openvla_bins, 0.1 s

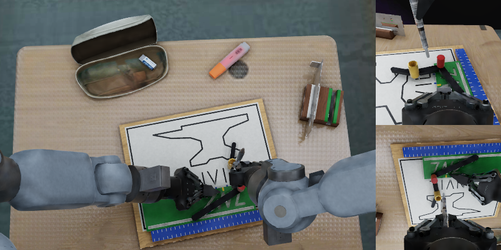R 104 81 1187, -19 -14 97, -98 12 -17, 10. L 67 153 1304, 75 15 64, 5 96 -28, 0. Camera 1324, 0 -29 -96

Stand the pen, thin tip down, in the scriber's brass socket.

128 127 131 133 130 124 0 128 128 128 128 128 128 0
